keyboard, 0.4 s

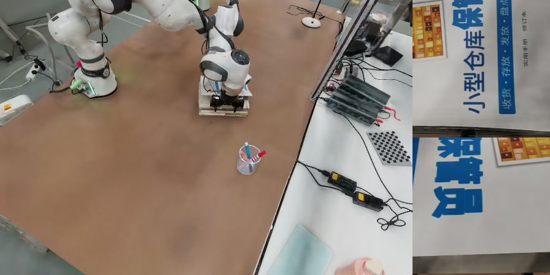R 153 839 798, 0 98 19, 100 0 3, 88. L 143 828 989, 2 84 -54, -100 0 -3, 0. Camera 881, 6 80 60, 100 -8 0

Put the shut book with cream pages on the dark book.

R> s6 L> r1 w4
